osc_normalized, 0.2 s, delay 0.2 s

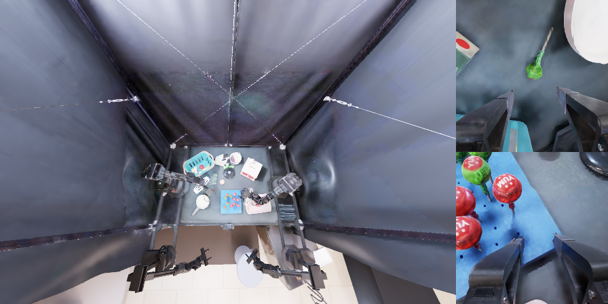R -68 -98 30, 37 72 -59, 90 -43 4, 31. L -16 229 77, 0 0 -100, -77 64 0, 49. Camera -252 44 1246, 44 -3 -90, 0 -100 3

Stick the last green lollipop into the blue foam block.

[0.001, 0.002, 0.000, 0.000, 0.000, 0.000, 0.01, 0.000, -0.001, -0.027, -0.003, -0.001, 0.023, -0.08]
